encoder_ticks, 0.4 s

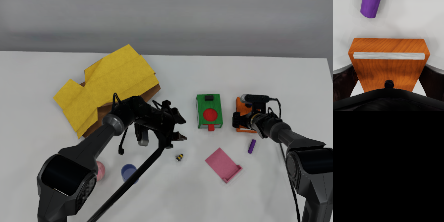R joints 2 134 -73 -24 9 32, 482 -258 19, 46 -1 -89, 3 100 0, 85. L joints -26 122 -87 -45 48 -92, 377 -5 167, 4 -63 -77, -100 -6 0, 48. Camera 37 43 1065, 41 0 -91, 2 -100 1
2068,3572,1219,1771,2153,2410,85,1752,3439,1063,1536,2597,1006,48

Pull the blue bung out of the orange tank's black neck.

2069,3499,1240,1961,2198,2173,45,1752,3439,1063,1536,2597,1006,47
